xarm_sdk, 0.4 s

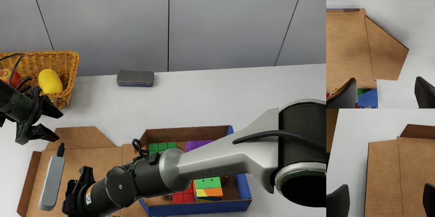R 145 222 75, 6 65 -76, 99 3 10, 67. L 385 290 69, 1 -56 -83, 100 2 -1, 65. Camera -85 41 652, 66 -3 -75, -5 -100 0
right.set_servo_cartesian([145.4, 222.1, 75.2, 172.2, -39.9, 96.5])
right.set_gripper_position(572)
left.set_servo_cartesian([384.6, 289.9, 69.4, -179.6, 34.0, 91.2])
left.set_gripper_position(556)

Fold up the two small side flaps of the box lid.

right.set_servo_cartesian([147.2, 221.3, 62.5, 172.1, -39.7, 96.2])
right.set_gripper_position(583)
left.set_servo_cartesian([386.2, 288.1, 59.5, -179.5, 34.1, 91.3])
left.set_gripper_position(563)
